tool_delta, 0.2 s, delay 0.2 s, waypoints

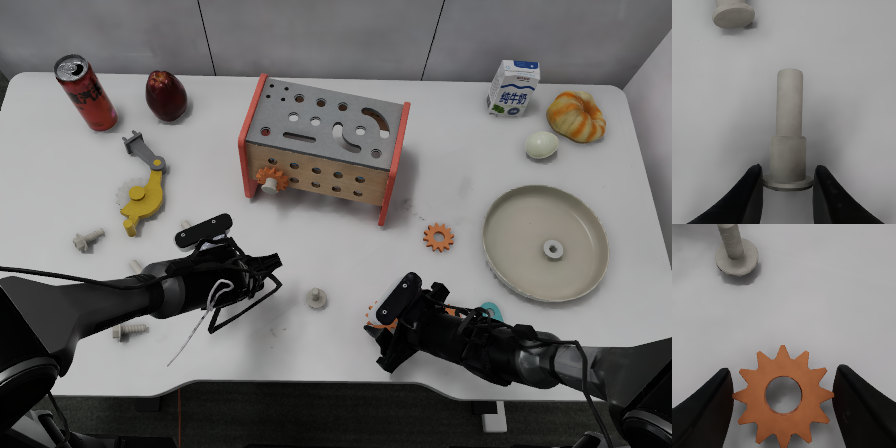R 94 803 213, -49 78 40, 62 -2 79, 51. L -129 802 264, -5 96 29, 90 -8 43, 24. Camera 851, 2 91 41, 100 -3 0

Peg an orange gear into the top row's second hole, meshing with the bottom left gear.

R563520487492503518458 L511499468475506522476
